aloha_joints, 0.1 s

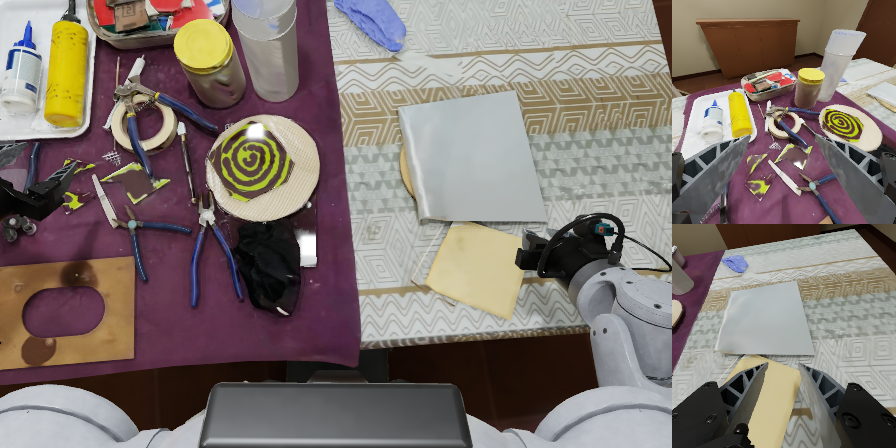R joints -144 -62 115 -133 45 46 -1, 270 -305 101, 61 10 -79, 2 -99 -11, 36. L joints 139 -44 -133 -111 -39 28 -37, 351 403 183, 75 -30 -59, -36 -93 1, 78. Camera 102 1 845, 24 0 -97, 0 -100 0
[2.425, -0.766, -2.319, -1.939, -0.681, 0.486, -0.639, 1.00, -2.522, -1.074, 2.012, -2.327, 0.777, 0.808, -0.026, 0.46]

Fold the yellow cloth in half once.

[2.425, -0.766, -2.319, -1.939, -0.681, 0.486, -0.639, 1.00, -2.341, -1.116, 1.866, -2.353, 0.955, 1.032, -0.359, 0.46]
